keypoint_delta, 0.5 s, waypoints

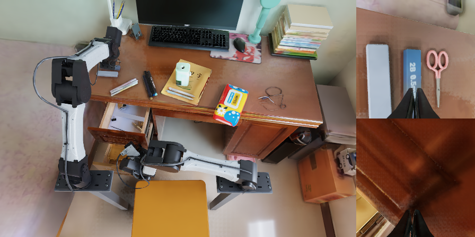R -195 1043 426, -18 39 90, 78 -50 38, 5. L -345 750 747, -45 76 46, 9 -48 87, 4. Camera 824, 1 87 50, 100 -1 0

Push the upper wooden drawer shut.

R506488586511494506504498501 L483477443525521486527515493
